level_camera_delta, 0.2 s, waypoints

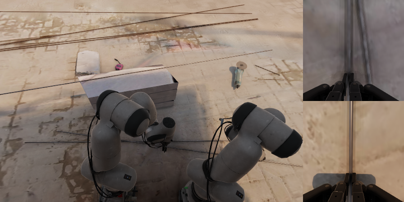R 608 1196 368, 0 100 0, -14 0 -99, 9. L 114 1194 439, 0 100 0, 14 0 99, 8. Camera 1209, 2 82 57, 100 -2 0

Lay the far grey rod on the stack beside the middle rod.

R499499499500500500491 L498500499500500501492
